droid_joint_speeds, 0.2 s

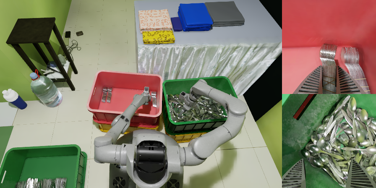R joints 56 -60 -122 -103 84 -67 10, 464 -303 190, 3 4 -100, 69 -72 -1, 119. L joints 12 -3 35 -50 -45 44 32, 694 9 42, 57 -6 -82, -11 -99 0, 35. Camera -197 41 1481, 54 1 -84, 3 -100 1

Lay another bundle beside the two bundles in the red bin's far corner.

[0.00, 0.00, 0.00, 0.00, 0.00, 0.00, 0.00, 0.01, 0.13, 0.19, -0.06, -0.33, -0.04, 0.14, 0.01, 0.81]
